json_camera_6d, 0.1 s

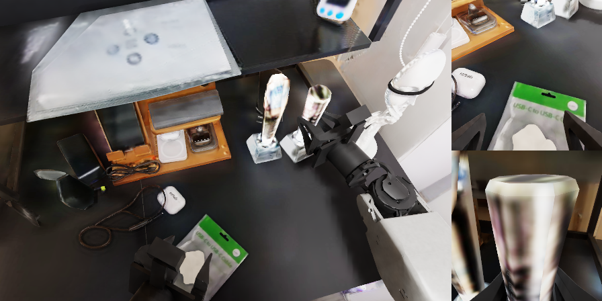R 174 -68 567, -48 -72 50, 88 -41 25, 36. L -63 172 467, 37 -40 83, 90 37 -23, 72. Camera 562, 0 -53 -85
{"right": {"position": [0.174, -0.068, 0.567], "rotation": [-0.022, -0.561, -0.827, 0.878, -0.406, 0.252], "gripper": 0.036}, "left": {"position": [-0.063, 0.172, 0.467], "rotation": [0.217, -0.837, -0.503, 0.902, 0.369, -0.225], "gripper": 0.072}}

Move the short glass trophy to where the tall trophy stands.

{"right": {"position": [0.174, -0.068, 0.567], "rotation": [-0.022, -0.561, -0.827, 0.878, -0.406, 0.252], "gripper": 0.000}, "left": {"position": [-0.061, 0.172, 0.466], "rotation": [0.214, -0.839, -0.501, 0.904, 0.364, -0.224], "gripper": 0.072}}
